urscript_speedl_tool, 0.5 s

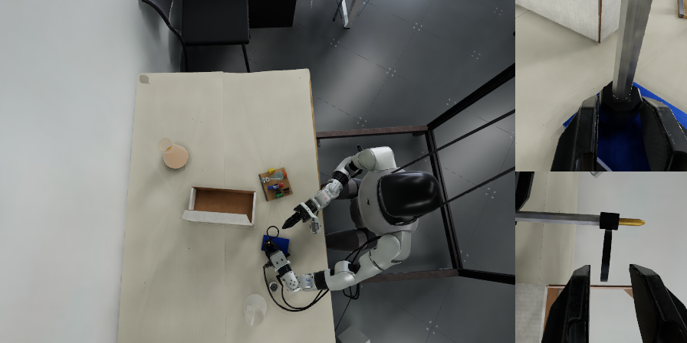R 97 1019 61, -80 4 -60, -2 -100 -4, 24. L 41 1123 -1, -46 37 81, 87 -1 50, 25. Camera 1143, 0 97 25, 100 0 0

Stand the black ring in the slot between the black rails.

speedl(in_tool([0.001, 0.001, 0.004, -0.02, -0.01, 0.01]), a=5) # right
rq_move(181) # right
speedl(in_tool([0.000, 0.000, 0.000, 0.00, 0.00, 0.00]), a=5) # left
rq_move(232) # left
